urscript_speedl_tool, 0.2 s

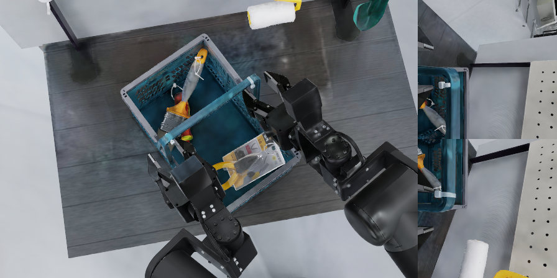R 87 917 285, -52 47 72, 81 0 58, 41. L -70 920 170, -51 48 72, 81 -1 58, 42. Camera 1133, 0 98 21, 100 0 0

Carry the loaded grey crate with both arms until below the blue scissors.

speedl(in_tool([0.013, -0.004, 0.028, 0.02, 0.00, 0.01]), a=5) # right
rq_move(159) # right
speedl(in_tool([0.015, 0.001, 0.031, 0.00, 0.00, 0.00]), a=5) # left
rq_move(157) # left
